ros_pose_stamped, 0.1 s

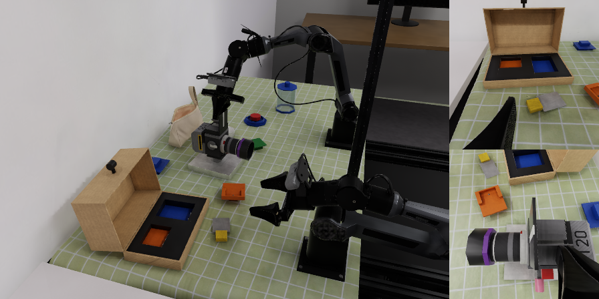R 392 -29 170, 9 63 -77, 99 -13 1, 0. L 161 302 146, 97 -1 -23, 0 -100 4, 100. Camera 0 1059 745, 27 -81 -52, -95 -32 0
right_pose: {position: {x: 0.3918, y: -0.0292, z: 0.1696}, orientation: {x: -0.707, y: -0.620, z: -0.260, w: 0.220}}
right_gripper: {position: 0.0000}
left_pose: {position: {x: 0.1613, y: 0.3019, z: 0.1459}, orientation: {x: 0.784, y: 0.012, z: 0.620, w: 0.016}}
left_gripper: {position: 0.0998}

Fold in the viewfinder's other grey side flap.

right_pose: {position: {x: 0.3891, y: -0.0157, z: 0.1674}, orientation: {x: -0.704, y: -0.623, z: -0.256, w: 0.225}}
left_pose: {position: {x: 0.1614, y: 0.3018, z: 0.1460}, orientation: {x: 0.784, y: 0.012, z: 0.620, w: 0.016}}
